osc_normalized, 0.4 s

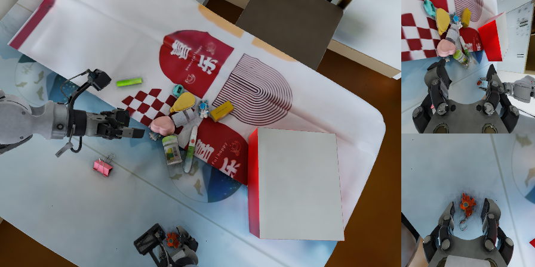R 251 42 17, 18 47 -87, 93 -37 0, 63. L 450 256 149, 47 -67 -58, -13 -70 71, 83. Camera 395 42 754, 20 11 -97, 50 -87 0

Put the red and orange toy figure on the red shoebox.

[-0.002, 0.000, -0.005, -0.001, -0.002, 0.002, 0.23, 0.000, 0.000, 0.000, 0.000, 0.000, 0.000, -0.39]
